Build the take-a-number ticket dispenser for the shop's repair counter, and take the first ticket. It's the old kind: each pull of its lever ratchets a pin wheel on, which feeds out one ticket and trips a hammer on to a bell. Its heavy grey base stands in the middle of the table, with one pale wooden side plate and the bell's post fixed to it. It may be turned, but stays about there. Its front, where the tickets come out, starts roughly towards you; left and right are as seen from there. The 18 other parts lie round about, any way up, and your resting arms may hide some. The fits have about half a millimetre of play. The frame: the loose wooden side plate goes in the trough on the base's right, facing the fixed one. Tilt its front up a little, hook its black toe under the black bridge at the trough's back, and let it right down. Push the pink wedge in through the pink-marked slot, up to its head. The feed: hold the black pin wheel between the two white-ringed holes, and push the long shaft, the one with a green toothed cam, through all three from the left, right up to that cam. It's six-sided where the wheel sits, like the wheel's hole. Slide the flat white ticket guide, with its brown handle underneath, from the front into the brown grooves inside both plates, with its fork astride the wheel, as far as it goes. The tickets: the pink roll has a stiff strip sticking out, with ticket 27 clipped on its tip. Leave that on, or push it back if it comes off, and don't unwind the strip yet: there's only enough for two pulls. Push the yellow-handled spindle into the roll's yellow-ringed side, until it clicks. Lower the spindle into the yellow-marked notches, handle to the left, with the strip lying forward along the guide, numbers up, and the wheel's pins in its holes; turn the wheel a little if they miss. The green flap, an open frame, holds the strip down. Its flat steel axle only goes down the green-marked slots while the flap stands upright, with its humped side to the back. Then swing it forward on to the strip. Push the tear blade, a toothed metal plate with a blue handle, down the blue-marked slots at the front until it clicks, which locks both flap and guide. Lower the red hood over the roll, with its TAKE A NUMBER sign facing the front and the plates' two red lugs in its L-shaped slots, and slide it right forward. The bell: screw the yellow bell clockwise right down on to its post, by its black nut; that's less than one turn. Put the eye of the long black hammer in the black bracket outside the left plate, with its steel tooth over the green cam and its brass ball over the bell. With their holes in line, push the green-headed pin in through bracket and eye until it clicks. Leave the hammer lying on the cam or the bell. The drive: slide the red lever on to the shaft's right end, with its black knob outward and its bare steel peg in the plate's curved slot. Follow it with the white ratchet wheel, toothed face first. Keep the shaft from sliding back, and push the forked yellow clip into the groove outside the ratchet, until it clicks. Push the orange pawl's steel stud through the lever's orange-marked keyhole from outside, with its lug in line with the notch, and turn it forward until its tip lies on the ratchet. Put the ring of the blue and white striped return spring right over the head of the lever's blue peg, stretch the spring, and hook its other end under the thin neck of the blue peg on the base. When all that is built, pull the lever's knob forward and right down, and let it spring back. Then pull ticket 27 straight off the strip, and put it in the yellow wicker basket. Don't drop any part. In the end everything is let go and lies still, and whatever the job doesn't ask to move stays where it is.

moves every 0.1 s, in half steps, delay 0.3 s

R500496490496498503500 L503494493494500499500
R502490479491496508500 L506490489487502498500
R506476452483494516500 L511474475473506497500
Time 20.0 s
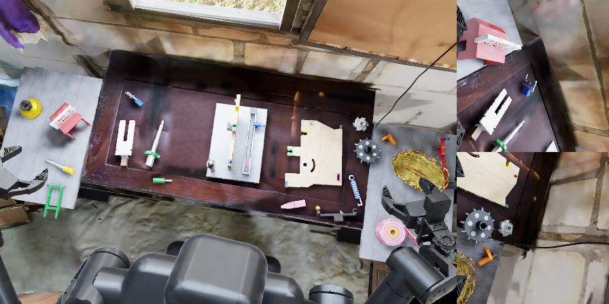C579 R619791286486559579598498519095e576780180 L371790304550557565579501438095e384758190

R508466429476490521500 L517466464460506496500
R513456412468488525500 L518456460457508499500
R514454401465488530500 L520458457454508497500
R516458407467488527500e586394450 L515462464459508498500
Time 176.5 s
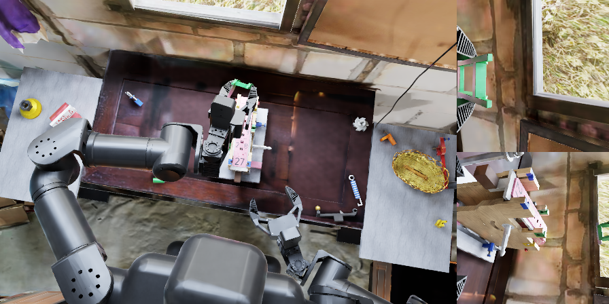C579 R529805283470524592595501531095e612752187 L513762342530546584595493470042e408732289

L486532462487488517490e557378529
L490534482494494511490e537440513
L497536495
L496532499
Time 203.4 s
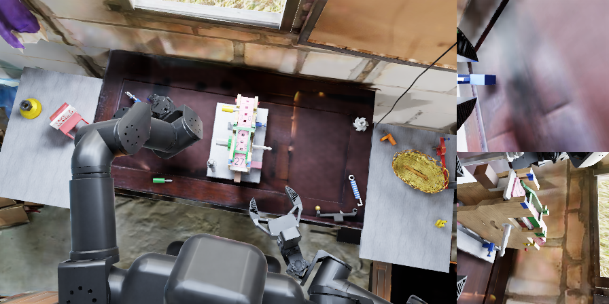C579 R529805283470524592595501531095e612752187 L433832353447574541439500421039e437716298

hold
L493510506
L484520511
L477528515
L475532515
L478530515e477536497
L480528512e474536495
L483524506
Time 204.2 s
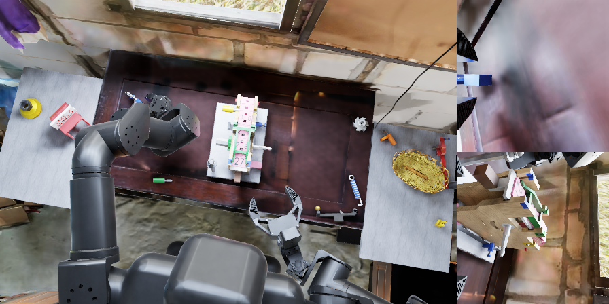C579 R529805283470524592595501531095e612752187 L430836355447574541439500421039e436719297

L489518506
L493512507
L495508505
L498504502
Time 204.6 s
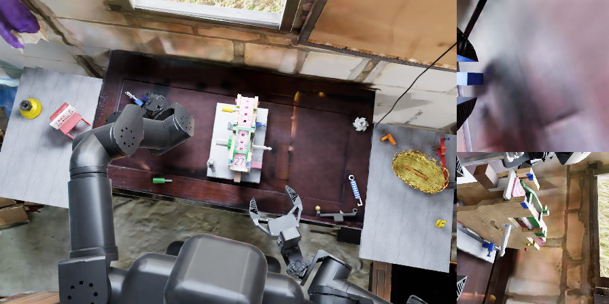C579 R529805283470524592595501531095e612752187 L426840358447574541439500421039e433725297

Le489506498
Le489506498
L499504496
hold
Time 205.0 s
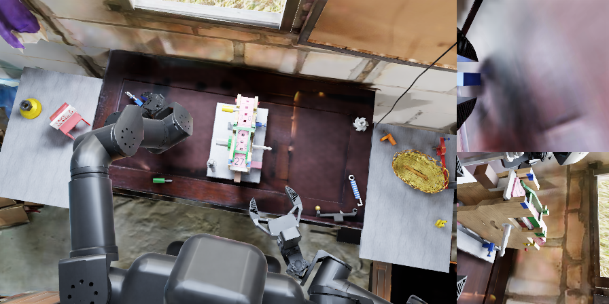C579 R529805283470524592595501531095e612752187 L426841359447574541438500421039e432726296

hold
hold
L500500500498500500462
L500500500500500500462
L500498502500500500472
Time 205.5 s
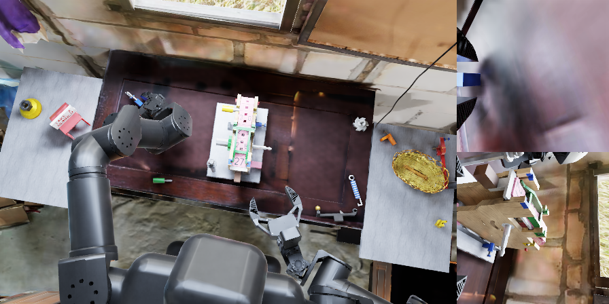C579 R529805283470524592595501531095e612752187 L426842359447574541439500421039e431727296

L500500502500500500488
L500500502500500500488
L500498502500500500488
hold
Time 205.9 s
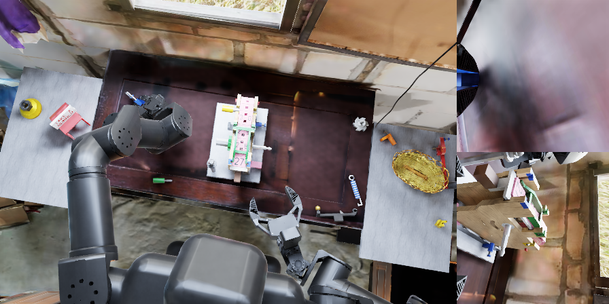C579 R529805283470524592595501531095e612752187 L426842358447574541439500421014e431727296

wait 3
L500490502
L500480502
L498458502
L496444501
L509428496498498492490
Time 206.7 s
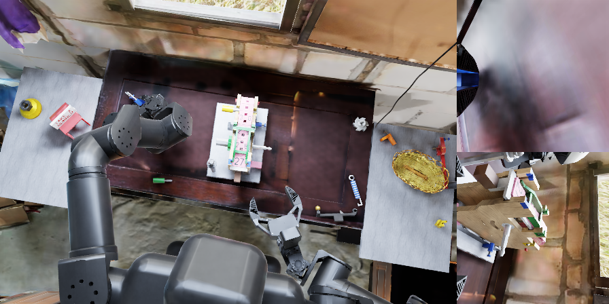C579 R529805283470524592595501531095e612752187 L426841358447575541439499421014e431725296

L522422485495498485490e448428494
L551414471489494467490e421418482
L574414454483492455490
L588410449481492447490
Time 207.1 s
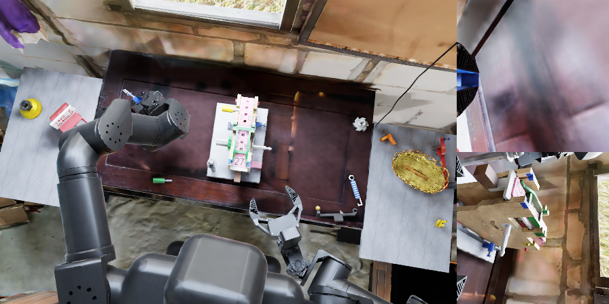C579 R529805283470524592595501531095e612752187 L427830357449577539439500421014e426715296

L590412449481492447490
L589416445481490445490
L591418447480490443490e410498449
L591422445480490443490e416516450
